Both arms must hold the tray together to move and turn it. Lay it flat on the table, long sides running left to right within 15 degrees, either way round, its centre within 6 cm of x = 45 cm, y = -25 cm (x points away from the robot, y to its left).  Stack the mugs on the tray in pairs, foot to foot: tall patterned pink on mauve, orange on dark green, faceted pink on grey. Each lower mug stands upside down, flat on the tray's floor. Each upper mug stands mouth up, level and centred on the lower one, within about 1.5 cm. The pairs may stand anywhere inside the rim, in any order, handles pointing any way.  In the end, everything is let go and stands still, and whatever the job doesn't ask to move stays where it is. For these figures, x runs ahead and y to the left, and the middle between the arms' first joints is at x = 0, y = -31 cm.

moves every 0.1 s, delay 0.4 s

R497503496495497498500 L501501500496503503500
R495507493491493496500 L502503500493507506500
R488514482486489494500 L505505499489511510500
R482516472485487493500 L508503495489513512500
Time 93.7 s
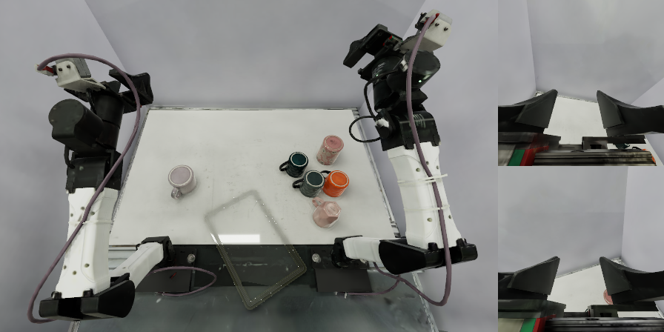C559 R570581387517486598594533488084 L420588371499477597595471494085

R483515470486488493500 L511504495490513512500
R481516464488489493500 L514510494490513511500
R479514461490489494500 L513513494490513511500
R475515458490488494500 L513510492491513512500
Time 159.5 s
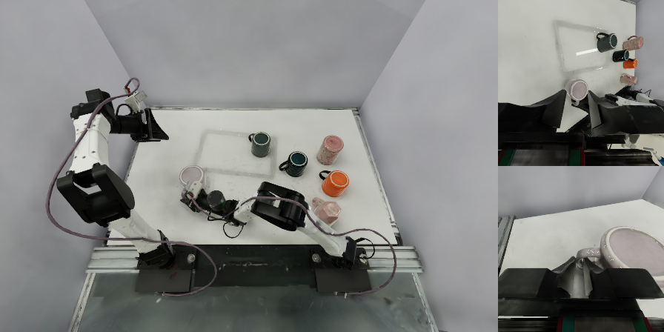C559 R425706339407508536536499593013 L415658378558565550581447476046

R501501498
R501501498
R501501498
R501501498
R501502498
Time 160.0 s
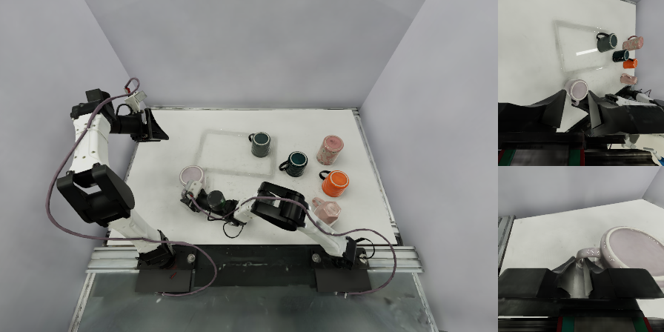C559 R425706339407509536536499593013 L415658378558565550581447476046

R501502498
R501503498
R501503499
R501503498
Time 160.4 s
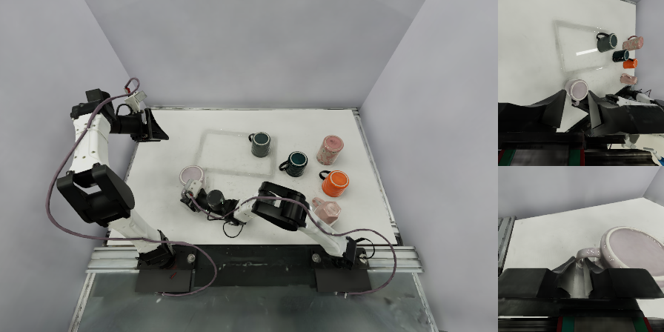C559 R425706339407510536536500593013 L415658378558565550581447476046

R501503499
R501503499
R501503499
R501501499
R501499499
R501496499
R500493499
R500490500
R500488500
R500486500
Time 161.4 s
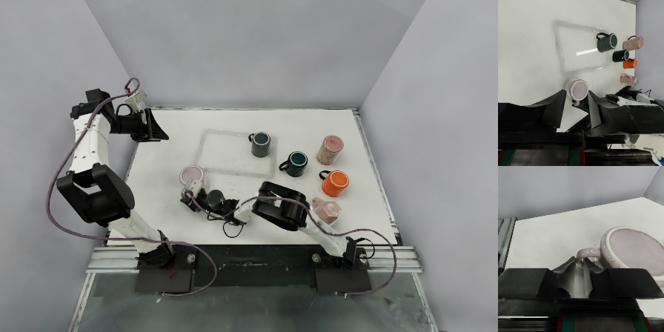C559 R425705339407510536536501593013 L415658378558565550581447476046

R499485501
R498486501503500501490
R498488502504500502490
R498488502504500502490
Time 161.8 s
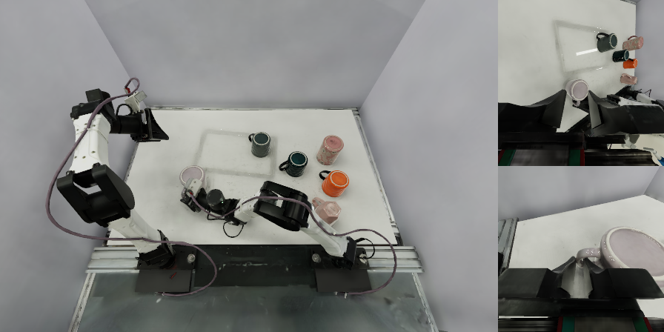C559 R425704338407512536536503593013 L415658378558565550581447476046

R498488502504500502490
R498488502504500502490
R498489502504500502490
R498489502504500502490
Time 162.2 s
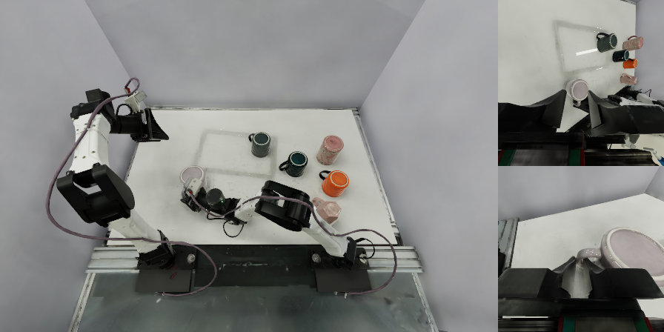C559 R426704338407512536536503593013 L415658378558565550581447476046

R498489502504500502490
R498490502504500502490
R498491501503499502490
R498492501503499502490
R498493501
R498493501
R498493501
R498493501
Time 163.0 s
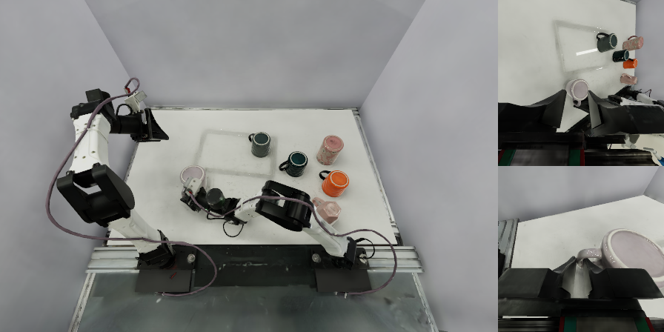C559 R426703338407512536536503593012 L415658378558565550581447476046

R498493501
R498493501
R498493501
R498493501
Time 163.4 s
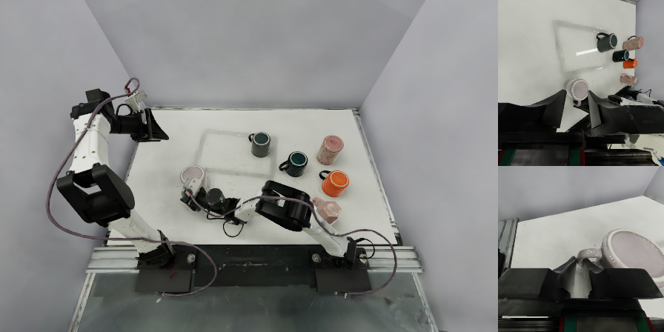C559 R426703338407512536536502593012 L415658378558565550581447476046

R498493501
R498491502
R498488502
R499486502
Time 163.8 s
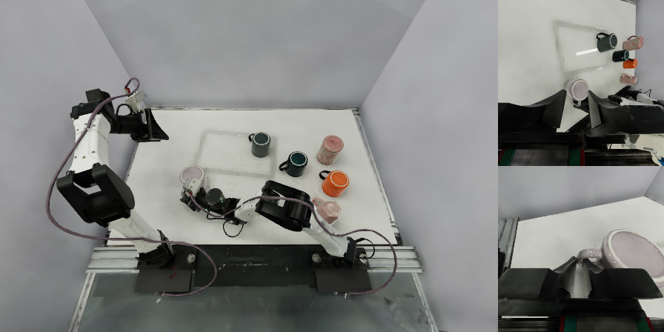C559 R425703338407512535535501594012 L415658378558565550581447476046

R499483502
R499481502
R499480502
R499480503
R499481503
R499481504501502503490
R499481504501502503490
R499481504501502503490
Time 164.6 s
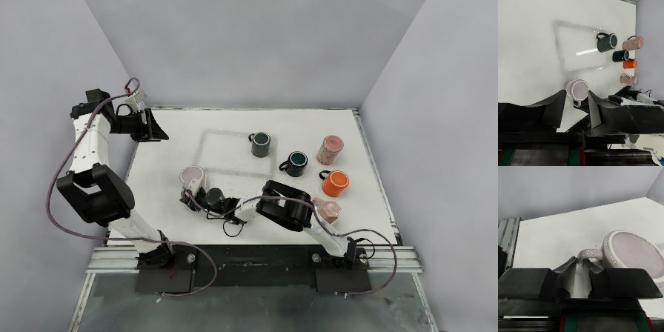C559 R425702337407513534534501594012 L415658378558565550581447476046

R499480504501502503490
R499481504501502503490
R498484504501502503490
R499491503501502502490
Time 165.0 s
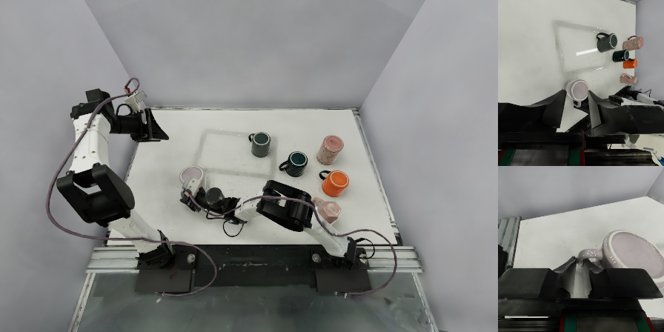C559 R425702337407514534534501594012 L415658378558565550581447476046

R499498503
R500501503
R499501502
R499501501
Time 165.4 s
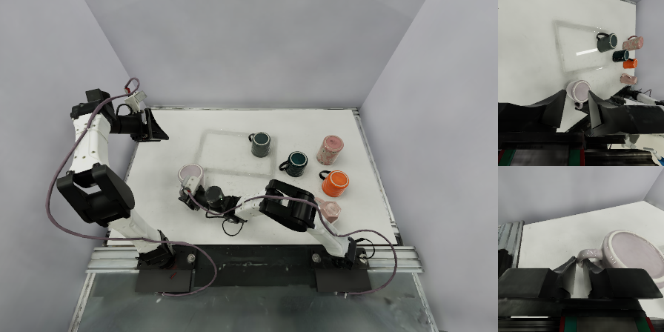C559 R425697338407511534534501594012 L415658378558565550581447476046

hold
hold
R498501500
hold
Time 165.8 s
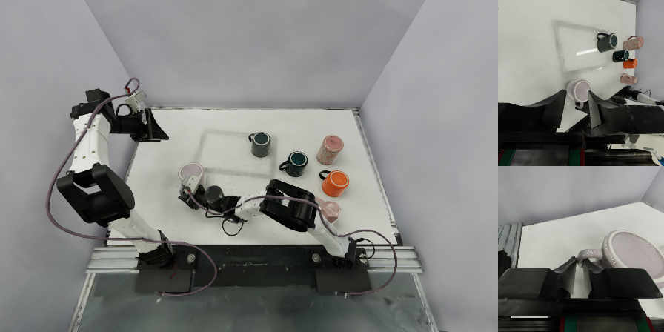C559 R425697338407511535536501593012 L415658378558565550581447476046

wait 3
R499502500
R500503500
R500504500
R500504499
R501499499
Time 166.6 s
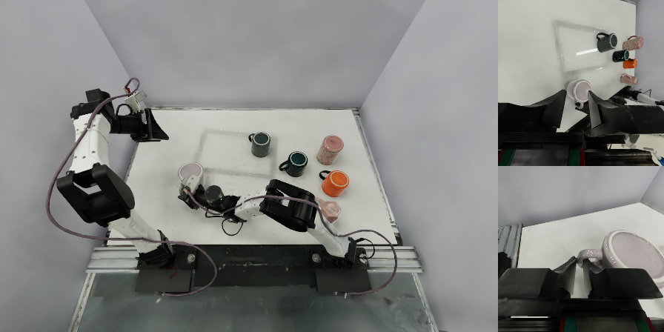C559 R425696338407510536536501593012 L415658378558565550581447476046

R501493500
R501483501
R502474503
R504465513501501500490
R507454523503502501490
R509453536504503502490
R513459547505503502490
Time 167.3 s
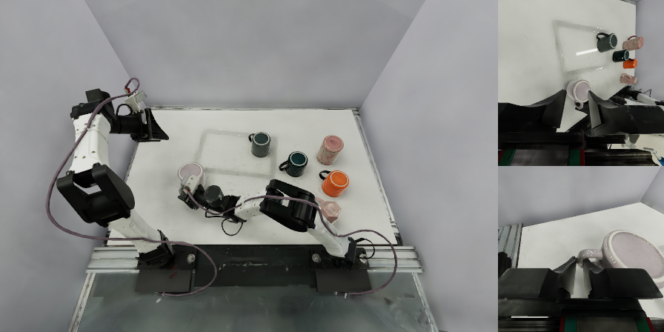C559 R425697338407512535536501593012 L415658378558565550581447476046

R517473556505503501490
R519487557505503499490
R518496552504501498490
R515502547504500497490
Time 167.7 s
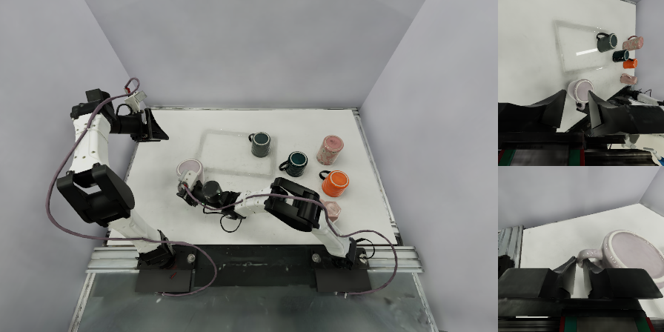C559 R425689343408511536537501593012 L415658378558565550581447476046

R513509544504499497490
R513520544503499495490
R515529545502499494490
R516531546501499494490
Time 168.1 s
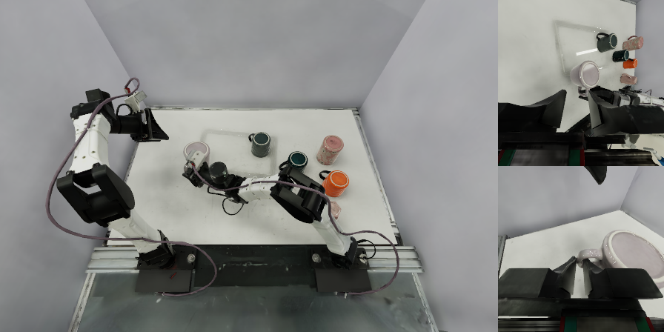C559 R430684361410508542542500591012 L415658378558565550581447476046

R517529546502500494490
R516525546503500495490
R515522544503500495490
R513521540503500496490
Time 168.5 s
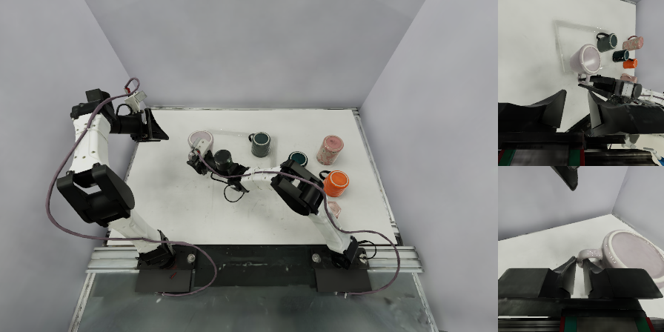C559 R433687374410507543543498590012 L415658378558565550581447476046

R511519529503499496490
R510522522503500496490
R509525516503500495490
R507524514503500496490
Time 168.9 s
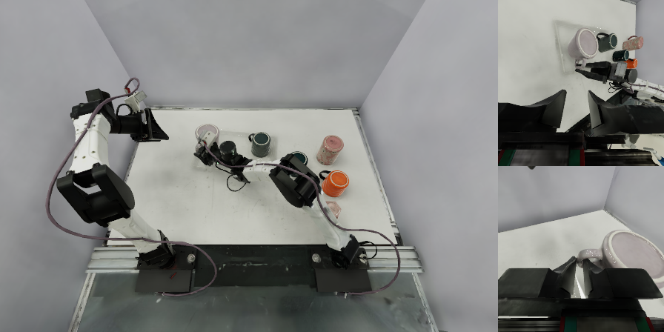C559 R437691388412508546546496589012 L415658378558565550581447476046

R506523511502499496490
R507519510502499497490
R507515510503499498490
R507510509503500499490
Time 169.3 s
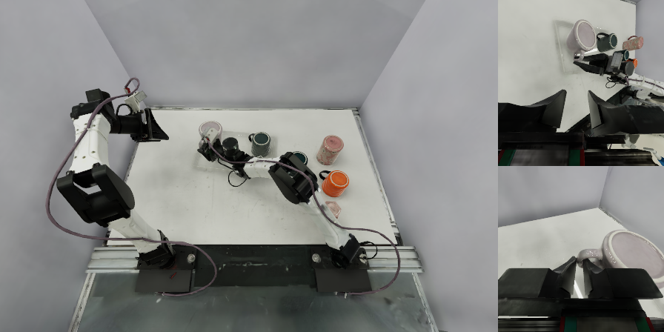C559 R438696392412509547547494588012 L415658378558565550581447476046

R506510508503500499490
R506509508504500500490
R505509508504500500490
R505509508504500500490
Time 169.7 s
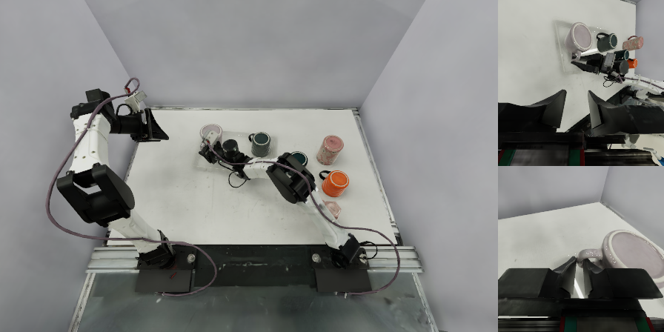C559 R438701393412511547546494589012 L415658378558565550581447476046

R505506508504500500490
R505502508504500500490
R505501508504500500490
R505501508504500500490
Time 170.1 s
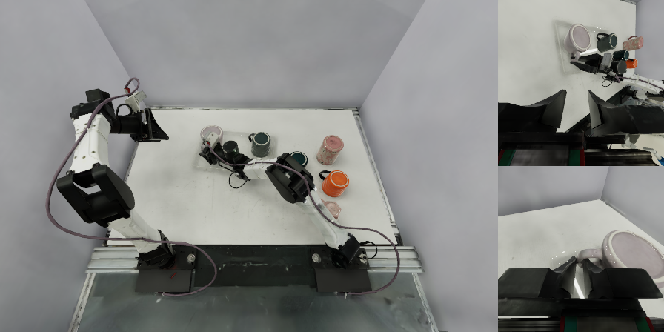C559 R439704393412512546546494589012 L415658378558565550581447476046

R505501508504500500490
R505501508504500500490
R505501507504500500490
R505500506
R503499504
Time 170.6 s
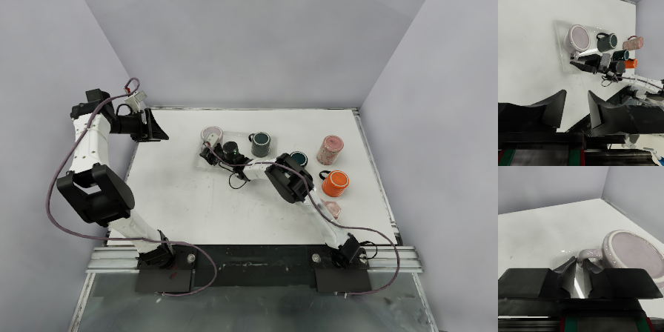C559 R439704393412512546546494589012 L415658378558565550581447476046

hold
R498499498
R498500497
R498501497
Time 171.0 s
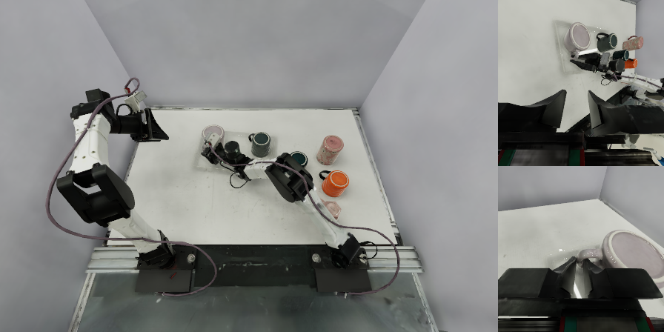C559 R440704396413511547547491588012 L415658378557565550581447476046

R498501497
R498501498
R499501498
hold
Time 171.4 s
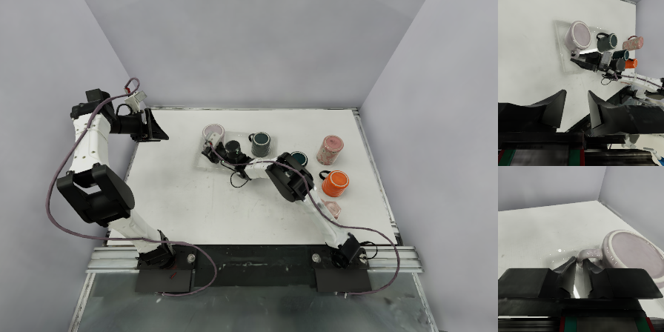C559 R440704396412510547546490588012 L415658378557565550581447476046

hold
R500503499
R500506499
R500508500
R501510500
R501511500
R500510500
R501510500498500500520
R501510500498500499520
R501510499497500499519
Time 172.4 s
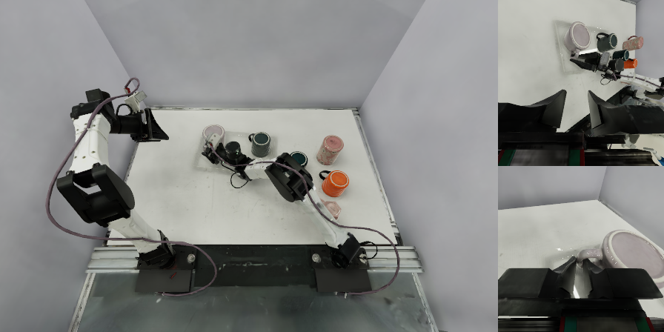C559 R440705396412509547546490588012 L415658378557565550581447476046

R502521496493500496500
R504531494490500494500
R505536494489500493500
R505536494489500492500
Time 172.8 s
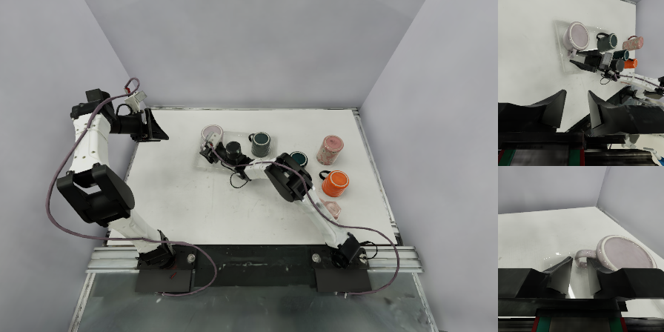C559 R439700397412501547547486587030 L415658378557565550581447476046

R505536494489500492500
R505535494489500493500
R505533494490500493500
R505529495492500494500
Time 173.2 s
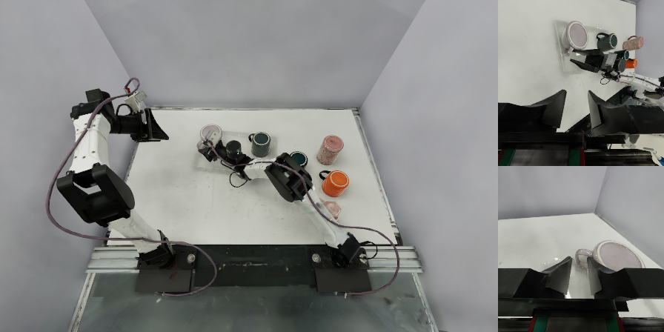C559 R439698397412499547547485587031 L415658378557565550581447476046

R504524495494500495500
R503515497496500497500
R501504499
R500496501
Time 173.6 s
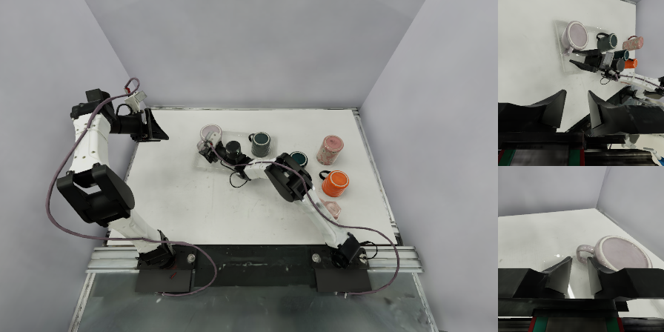C559 R440703396412506547546489588031 L415658378557565550581447476046

R499493501
R499493501
R499493501
R499493501
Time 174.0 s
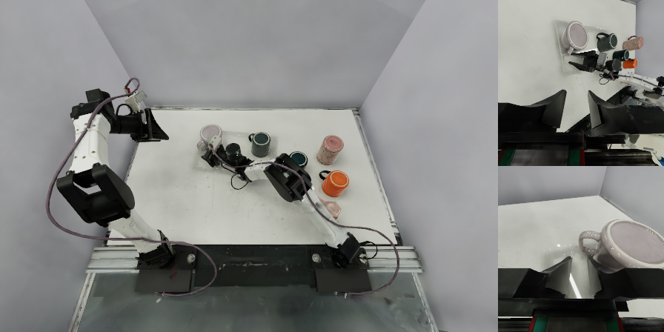C559 R441709395412511547546491588031 L415658378557565550581447476046

R499493501
R498493501
R499493501
R499493501
R502490499
R505487497
R511482494
R515473492
R517458491503500503500
R519453490503499503500
R528449488501501500500
R537445488498503498500
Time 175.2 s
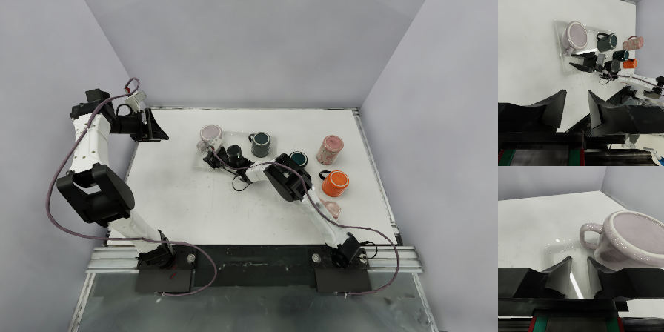C559 R444711393413514547546492588031 L415658378557565550581447476046

R545449491496505495500
R547456494495506494500
R548470495493507492500
R540490495492506491500
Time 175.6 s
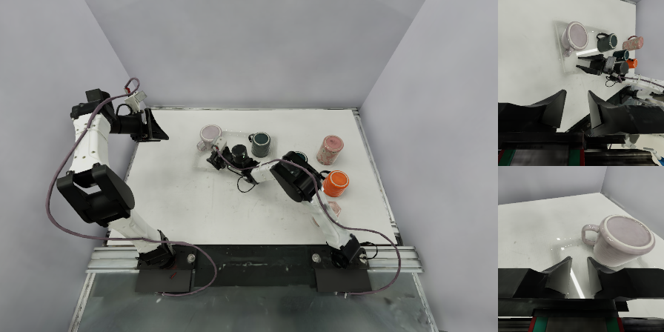C559 R451702387413516546546493589031 L415658378557565550581447476046

R541501494490505490500
R544503493490505489500
R551500492490506489500
R544495494493505491500
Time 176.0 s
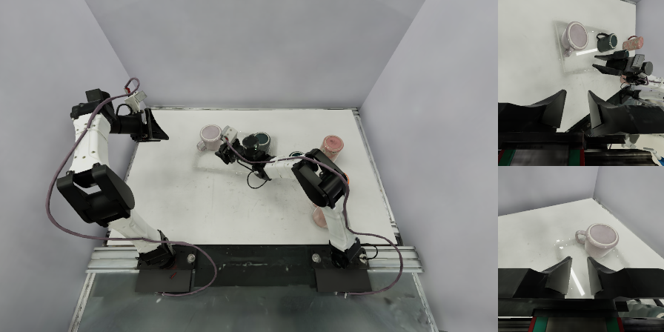C559 R463687386416519550550494586031 L415658378557565550581447476046

R543492495494505492511
R544495493494504492511
R550502490492504490508
R544503491493503491500
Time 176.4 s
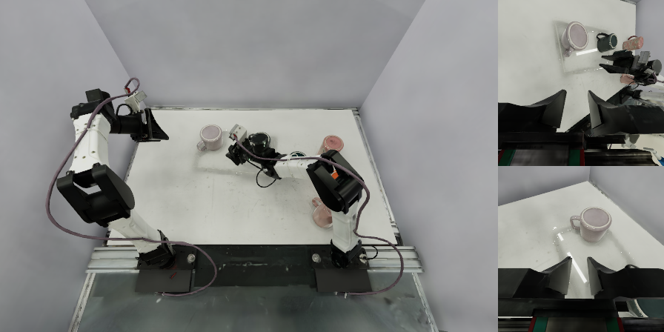C559 R475687384421531552554498584031 L415658378557565550581447476046

R543501491493502491513
R543502489493501491513
R549504487492501490509
R543504488493501491500
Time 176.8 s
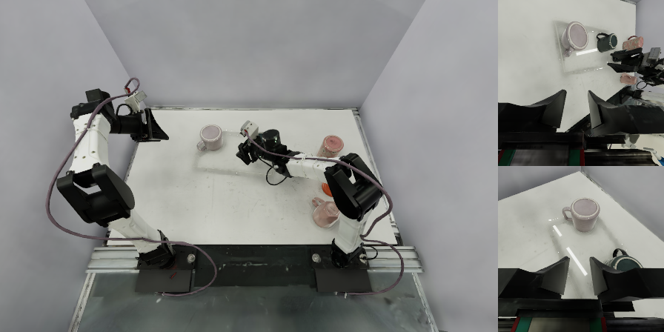C559 R487685383425537555559499581042 L415658378557565550581447476046

R543504487493501491512
R543505485492501490512
R549508483490501489509
R543507486492501491500
